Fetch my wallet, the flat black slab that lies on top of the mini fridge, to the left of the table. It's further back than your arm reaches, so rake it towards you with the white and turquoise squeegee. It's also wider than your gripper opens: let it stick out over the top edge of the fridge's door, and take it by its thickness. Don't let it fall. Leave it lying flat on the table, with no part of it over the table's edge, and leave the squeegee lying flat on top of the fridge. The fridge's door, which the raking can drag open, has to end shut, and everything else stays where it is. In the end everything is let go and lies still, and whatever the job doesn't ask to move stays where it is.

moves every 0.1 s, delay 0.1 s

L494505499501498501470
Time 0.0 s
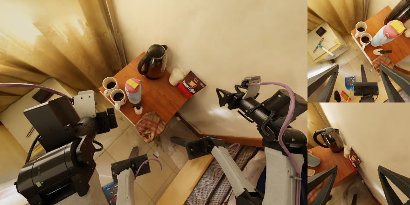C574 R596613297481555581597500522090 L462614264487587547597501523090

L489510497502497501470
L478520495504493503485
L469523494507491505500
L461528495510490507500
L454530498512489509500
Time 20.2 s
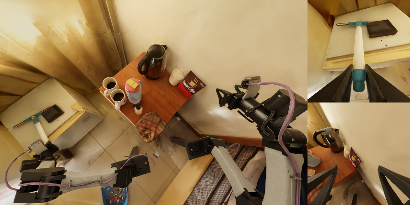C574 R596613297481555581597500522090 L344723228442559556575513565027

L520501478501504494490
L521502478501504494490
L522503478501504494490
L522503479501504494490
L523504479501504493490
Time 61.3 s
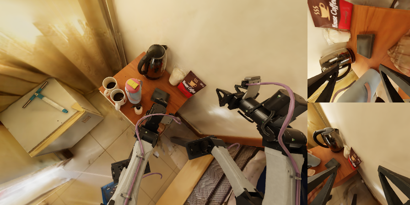C574 R596613297482555581597500522090 L528659285531568566473573437088

hold
hold
hold
hold
hold
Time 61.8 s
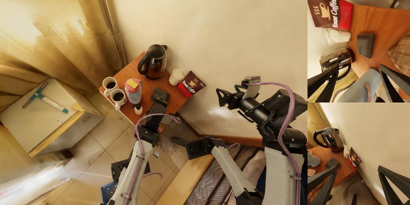C574 R596613297482555581597500522090 L528659285531568567473573437088

done
